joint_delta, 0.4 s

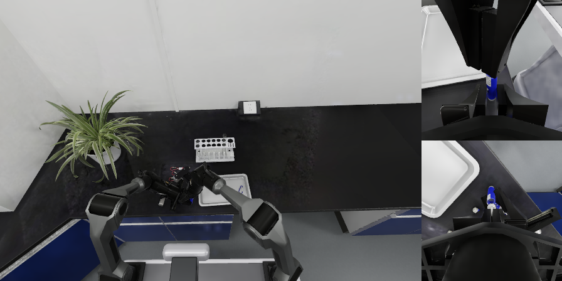R joints 45 116 -95 12 59 -8, 300 56 108, 8 30 -95, -75 65 14, 2. L joints -11 117 -61 -60 61 -52, 295 71 46, -16 -74 -65, -99 16 5, 12. Camera -56 -58 921, 63 2 -77, 0 -100 -3

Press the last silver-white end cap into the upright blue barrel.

R500506499496502501498 L500500500500500500488
